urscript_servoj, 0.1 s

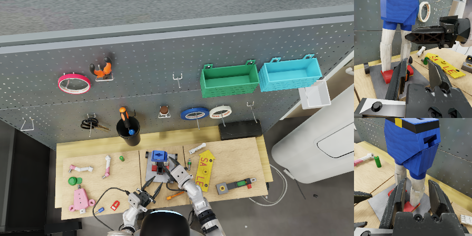R joints -14 -2 25 18 0 -4 18, 304 41 154, 69 69 -24, 71 -70 3, 34. L joints -2 6 -5 59 -15 -71 -41, 227 73 127, 83 -54 10, -54 -84 -1, 34. Camera 75 -10 1257, 36 2 -93, 8 -100 1
servoj([-0.2448, -0.0375, 0.4312, 0.3202, 0.0070, -0.0756, 0.3087]) # right
rq_move(150) # right
servoj([-0.0369, 0.1106, -0.0947, 1.0217, -0.2699, -1.2457, -0.7204]) # left
rq_move(150) # left

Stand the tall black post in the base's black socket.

servoj([-0.2001, -0.0642, 0.4312, 0.2466, 0.0121, -0.0583, 0.3175]) # right
rq_move(147) # right
servoj([-0.0288, 0.1092, -0.0986, 1.0134, -0.2666, -1.2381, -0.7230]) # left
rq_move(146) # left
